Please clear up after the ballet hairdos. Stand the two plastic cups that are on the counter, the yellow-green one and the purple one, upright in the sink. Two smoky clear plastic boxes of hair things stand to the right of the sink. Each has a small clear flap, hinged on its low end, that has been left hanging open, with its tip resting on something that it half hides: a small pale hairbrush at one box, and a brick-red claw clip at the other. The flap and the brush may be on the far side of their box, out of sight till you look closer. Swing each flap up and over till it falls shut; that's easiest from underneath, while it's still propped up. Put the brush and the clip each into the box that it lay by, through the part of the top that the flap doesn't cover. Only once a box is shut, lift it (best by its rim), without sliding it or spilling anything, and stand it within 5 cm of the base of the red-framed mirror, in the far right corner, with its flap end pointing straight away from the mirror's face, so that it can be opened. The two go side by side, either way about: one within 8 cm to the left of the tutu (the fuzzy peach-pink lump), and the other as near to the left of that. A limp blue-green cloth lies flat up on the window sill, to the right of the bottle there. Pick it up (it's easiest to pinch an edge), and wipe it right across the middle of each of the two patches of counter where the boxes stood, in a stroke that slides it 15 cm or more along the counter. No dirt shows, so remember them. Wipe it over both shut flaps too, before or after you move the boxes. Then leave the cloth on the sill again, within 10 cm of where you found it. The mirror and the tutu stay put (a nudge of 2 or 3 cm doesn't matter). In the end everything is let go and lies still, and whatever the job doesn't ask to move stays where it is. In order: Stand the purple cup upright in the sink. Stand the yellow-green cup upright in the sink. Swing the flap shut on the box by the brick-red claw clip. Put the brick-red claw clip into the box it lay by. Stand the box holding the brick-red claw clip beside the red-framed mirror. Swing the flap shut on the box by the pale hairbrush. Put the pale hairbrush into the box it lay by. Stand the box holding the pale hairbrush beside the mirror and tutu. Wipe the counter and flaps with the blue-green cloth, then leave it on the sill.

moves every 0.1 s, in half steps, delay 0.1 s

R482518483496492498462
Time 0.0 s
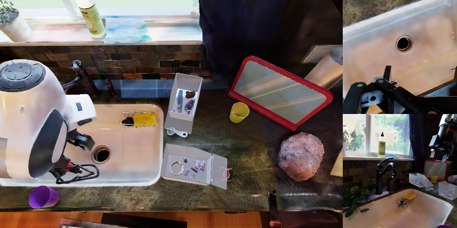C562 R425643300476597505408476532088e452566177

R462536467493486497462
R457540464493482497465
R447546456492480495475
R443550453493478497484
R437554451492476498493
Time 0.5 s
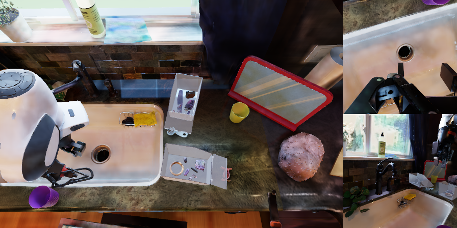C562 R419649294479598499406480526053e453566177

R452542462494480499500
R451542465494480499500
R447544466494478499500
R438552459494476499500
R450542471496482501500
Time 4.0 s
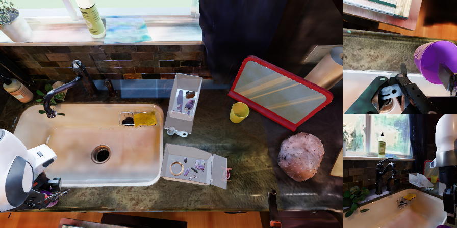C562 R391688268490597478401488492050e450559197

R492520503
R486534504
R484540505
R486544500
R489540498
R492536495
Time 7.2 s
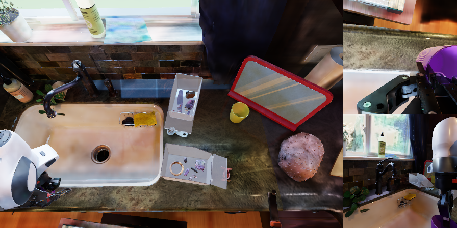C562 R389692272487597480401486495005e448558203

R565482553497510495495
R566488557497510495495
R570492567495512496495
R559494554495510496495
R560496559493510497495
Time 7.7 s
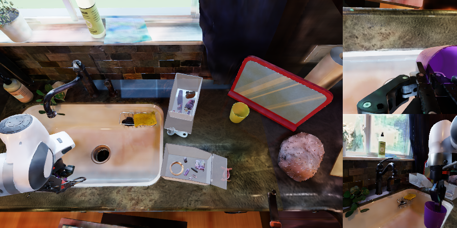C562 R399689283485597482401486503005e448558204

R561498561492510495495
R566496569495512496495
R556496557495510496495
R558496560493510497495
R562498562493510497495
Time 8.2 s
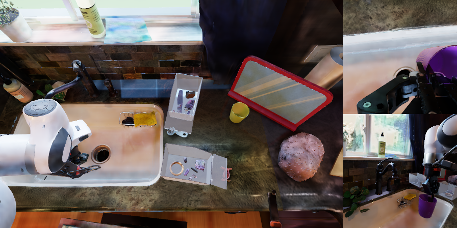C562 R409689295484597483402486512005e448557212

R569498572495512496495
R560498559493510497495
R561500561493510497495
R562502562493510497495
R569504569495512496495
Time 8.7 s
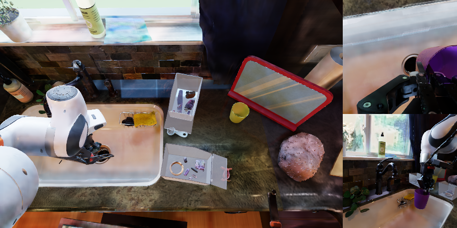C562 R418690306482597484403485520005e449558220

R559504557495510496495
R557522554493508497495
R553540552493508497495
R556554557495508496495
R548548548497506495495
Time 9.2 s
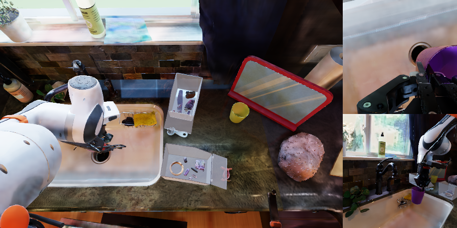C562 R427693316481597485405485528005e451559230

R537562535497504495495
R528574525
R524588518
R520574513
R521578510
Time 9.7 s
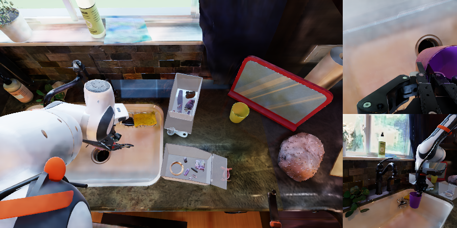C562 R430705321481597484406486531005e452563243

R518582510
R517590508
R516574506
R514578507
R513582508
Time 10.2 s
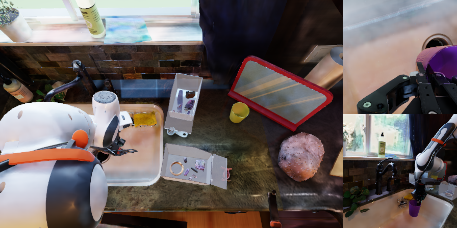C562 R431720321481597484406487531005e453568255

R513590508
R513576508
R512580507
R511584510
R511586510
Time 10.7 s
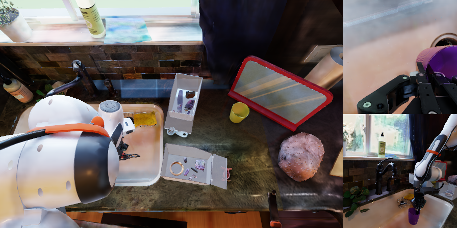C562 R432735321482597484406487531005e453576266

R510576508
R510570508
R509560511
R509550511
R511542510
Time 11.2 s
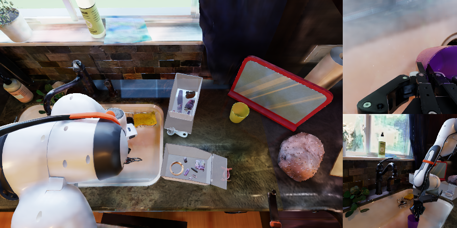C562 R432748320482597483406488531005e454585275

R511534510
R510528508
R510524508
R510522508
R512520507
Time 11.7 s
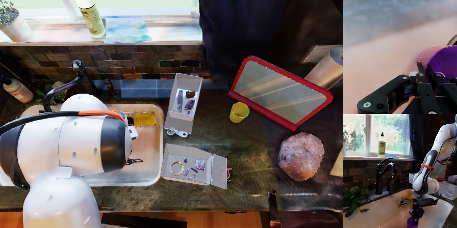C562 R432754321482597483406487531005e454590279

R510520505
R510514505
R510510505
R510504505
R512502507
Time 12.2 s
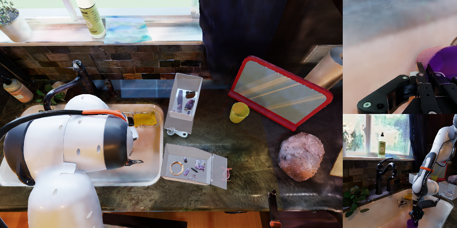C562 R432757321482597483406487531005e454592281

R510502505
R510502505
R509502503
R508502502
R504502499
hold
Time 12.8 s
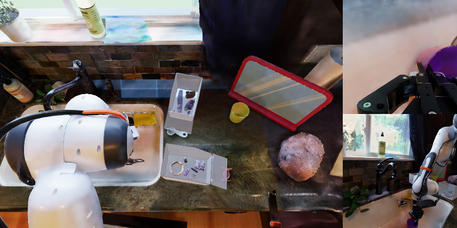C562 R433757322482597484406488530005e455592281

hold
hold
hold
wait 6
R501500497498502501540
R501500497498502501540
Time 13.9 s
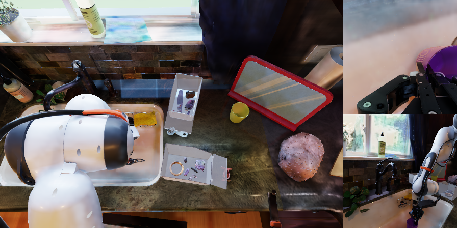C562 R433757322482597484405488530006e455592281

R501500497498502501540
R497496502500502500533
R494454506501502502525
R495416508501500502516
R495372503501502502507
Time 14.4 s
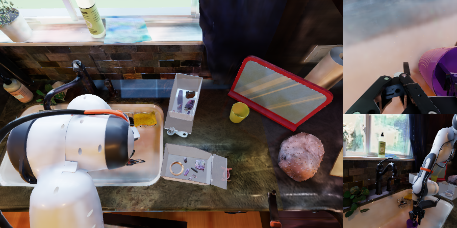C562 R434757321483597483406488531046e455591280

R496336498
R501316487503504498500
R502356477503504498500
R505358471505506497500
R504358466507508496500
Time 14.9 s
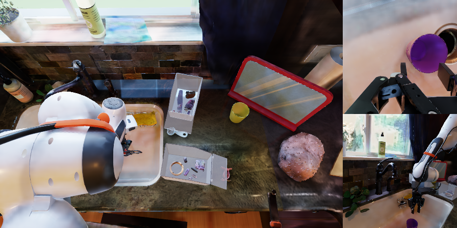C562 R433734326482597485406488533050e454577267

R504344469507510496500
R506330472508510495500
R509322473508510495500
R523324473508510495500
R535328473510510493500
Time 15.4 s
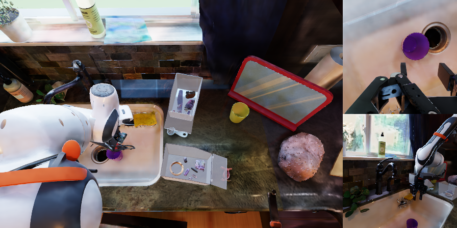C562 R434708326483598489408488538050e453564246

R558344476510512493500
R580358479510514493500
R592392483510512493500
R596422485508512495500
R591446489506510494500
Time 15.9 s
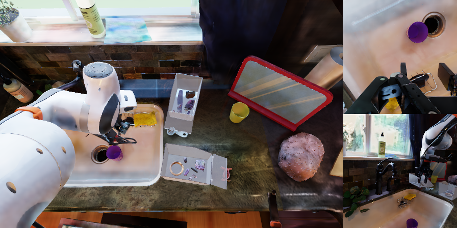C562 R446681327486599497411489545050e453558225

R563470487504506495500
R565480493
R570484497503502498500
R583484503505502497500
R569484503
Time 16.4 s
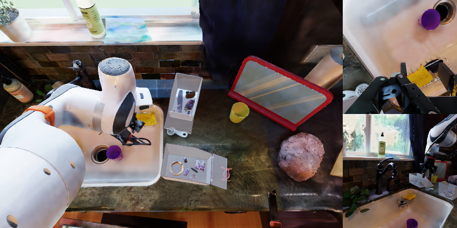C562 R460676327489599500414490551050e454557220

R571488506506500498500
R575492509
R585496514506500498500
R571498513
R573500517505500497500
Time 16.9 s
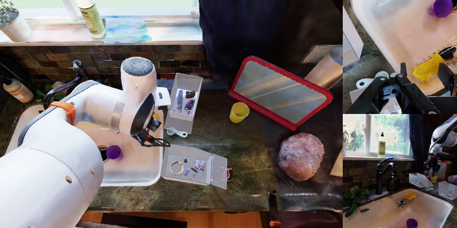C562 R475674327490599503416490554050e456557220

R577502519505500497500
R587502524507500496500
R572504522506498498500
R576504522508498497500
R580504524508500497500
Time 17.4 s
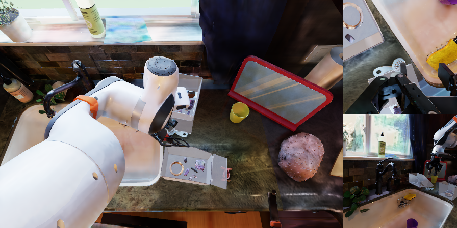C562 R489674329491600504418490557050e458558224

R590502528508500497500
R571502525507498496500
R576502525507500496500
R580504527508500497500
R591502526508500497500
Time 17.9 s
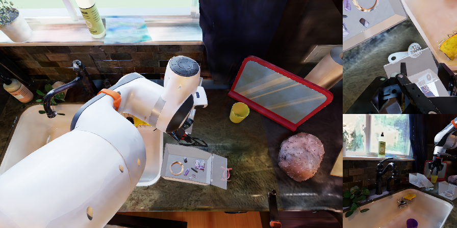C562 R503675331493600506420490559050e461559228

R575502523508498497500
R577504526508500497500
R576504529508500497500
R586502532511502498500
R569502529509500499500
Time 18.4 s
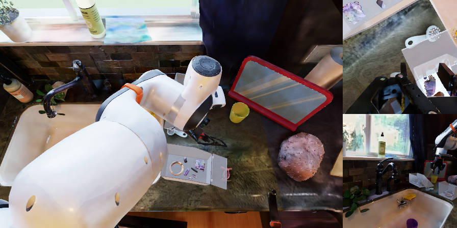C562 R519675332496600508422492562050e465560234

R575502530509500499500
R577502531509500499500
R587502534512502500500
R570502531510500501500
R575502530510500501500
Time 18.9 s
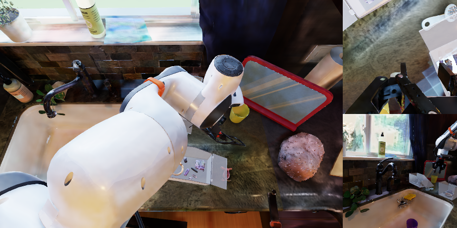C562 R533675334498599510424492564050e469563239

R578502532510500501500
R588502533512502500500
R572502530509500499500
R575502530509500499500
R577502531509500499500
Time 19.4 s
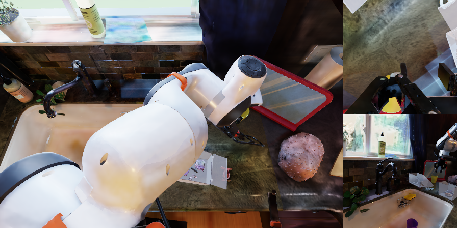C562 R548676337500599513426491566050e474566245

R588500533510502501500
R571500528508500502500
R575502527508500502500
R576502529508500502500
R587500531508502502500
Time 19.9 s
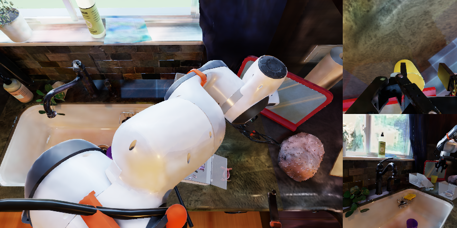C562 R562676339502599516428491569050e480571250

R568500527507500503500
R572510530507500503500
R574518533508500502500
R577524533508500502500
R566522531508498502500
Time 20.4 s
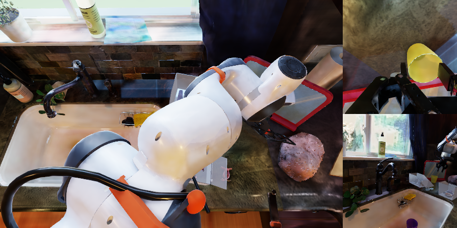C562 R576678342504598517430490571050e486577256

R544530531507496503500
R524534530507496503500
R510534529507496503500
R506532527507496503500
R506524527508496502500
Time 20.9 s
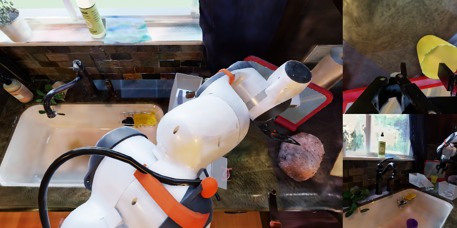C562 R583684343504598517431491572050e492583260

R508520526508496502500
R508516526510496501500
R508514523510496501500
R508514523510496501500
R508514523510496501500
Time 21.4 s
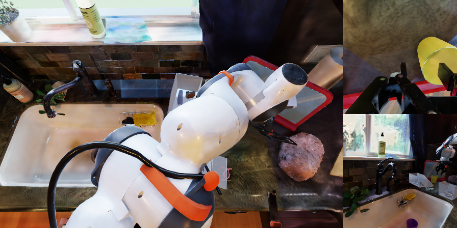C562 R583689345503599516431491572050e493586262

R507508522510496501500
R507504522512496500500
R508498519512496500500
R508496519510496501500
R505496518509496499500
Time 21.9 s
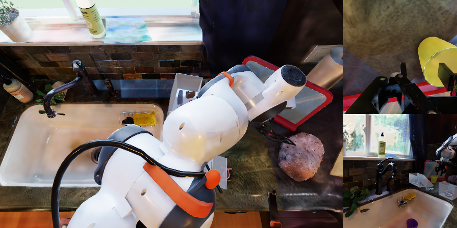C562 R584691345503599516431490572050e494587263

R505496518509496499500
R503498515507498500500
R503500508
R502500503
hold
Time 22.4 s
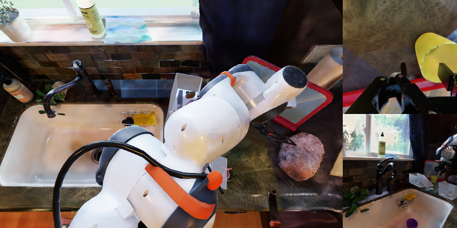C562 R584690347503598520430488571050e494588263

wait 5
R499518506
R498530508
R498536511
R499536510
R499532510
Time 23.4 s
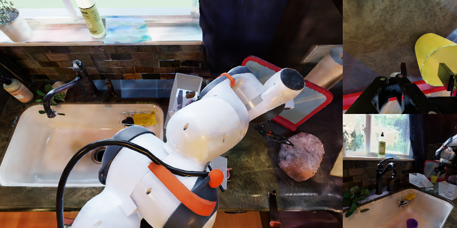C562 R584694348503598520430488570050e495589264

R501524509
R501520509
R501518509
R501516509
R501518509
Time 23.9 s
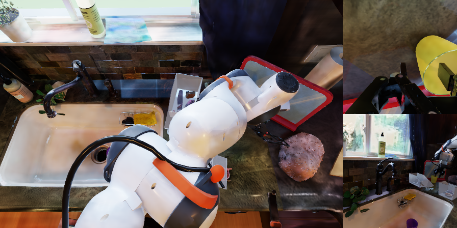C562 R584699349503598520430488571050e496592265

R500514507
R501508504
R499502503
hold
hold
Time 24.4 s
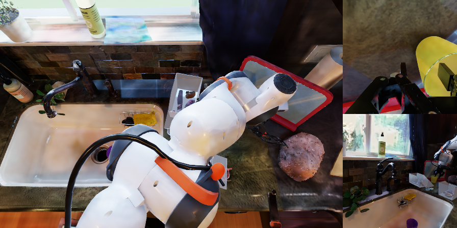C562 R584701350503598520430488571050e496593266

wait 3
R500500500500500500460
R500500500500500500460
R500500500500500500460
R500500500500500500463
R500500500500500500472
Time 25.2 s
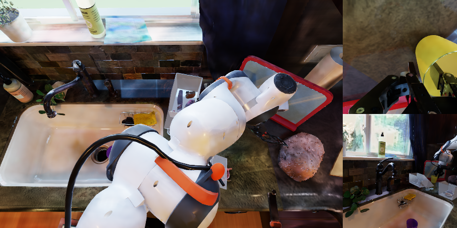C562 R584701350503598520430488571023e496593266

R500500500500500500481
R500500500500500500490
R499500498500500500494
R499462498500500500495
R499426498500500500495
R496380498
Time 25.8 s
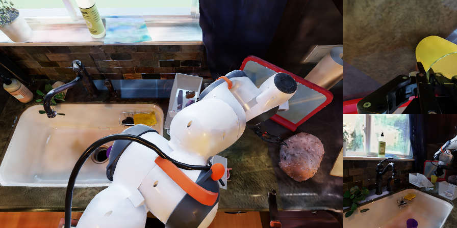C562 R585699351504598521430488570005e496592266

R490346492
R465336482497498502495
R440340474494498502495
R413388469491496501495
R395432463491496501495
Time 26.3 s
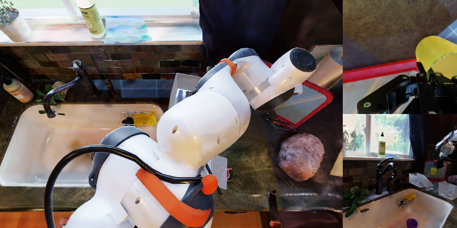C562 R582674354504597525429485569005e492584261

R385470456489496502495
R407492453489496502495
R412498453491496501495
R412498453494496499495
R404498455495496496495
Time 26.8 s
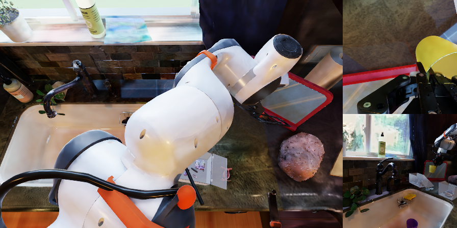C562 R566667353501597523426485566005e483575255

R416496459495498496495
R410494461496498498495
R406494461496496498495
R400496460498496497495
R416496462
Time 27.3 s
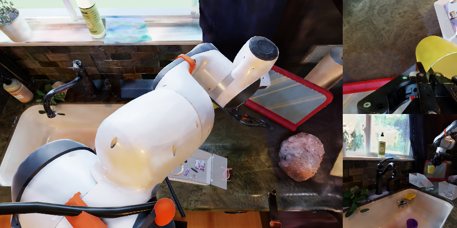C562 R551667351500598522424486563005e476569250

R413496461498496497495
R408494462498496497495
R401496462498496497495
R418494465497496495495
R415494465497496495495
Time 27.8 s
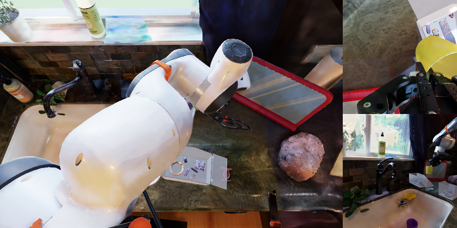C562 R535667350499598522422485561005e470565243

R414496463498496497495
R404496462498496497495
R422496465
R419496464498496497495
R417496464499496496495
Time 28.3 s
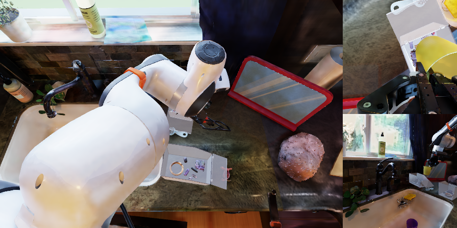C562 R520667348498598522420486558005e465561237

R408496465498494494495
R423496467498496494495
R420496466499496496495
R419496467499496496495
R410498465499496496495
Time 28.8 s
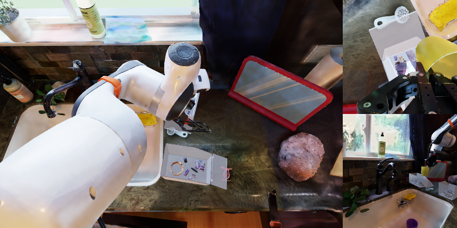C562 R505667347497598522418486555005e461559231

R427498469499496496495
R424498468499496496495
R423498467498496494495
R413498466498496494495
R430498469498496494495
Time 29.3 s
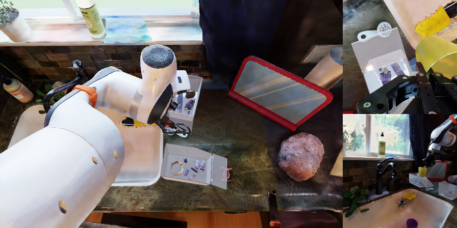C562 R489667345496598521416486552005e458558226

R427502469499496496495
R427506469499496496495
R417510468499496496495
R434510472501496494495
R434522472501496494495
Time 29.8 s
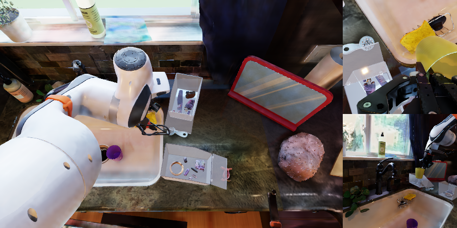C562 R474668344495598521414486549005e455558223

R436534472501496494495
R431544471499496496495
R446538473
R454550477
R464566481499498496495
